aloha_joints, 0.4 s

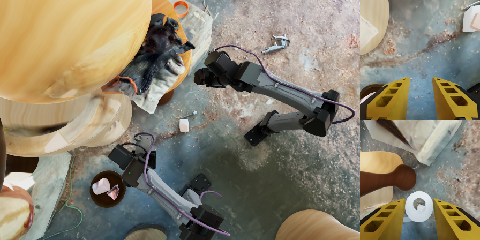R joints 19 81 68 -45 0 61, 338 -111 182, 50 18 -85, -54 -70 -47, 45. L joints 15 79 59 -62 11 56, 253 264 117, 18 -15 -97, -66 -75 -1, 38. Camera 174 145 994, 11 -9 -99, -64 -77 0
[0.268, 1.385, 1.030, -1.079, 0.200, 0.975, 0.41, 0.337, 1.415, 1.189, -0.785, -0.008, 1.058, 0.48]

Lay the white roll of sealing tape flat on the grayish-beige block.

[-0.138, 1.278, 0.948, -1.015, 0.169, 0.718, 0.41, 0.106, 1.458, 1.402, -0.865, 0.038, 0.321, 0.35]
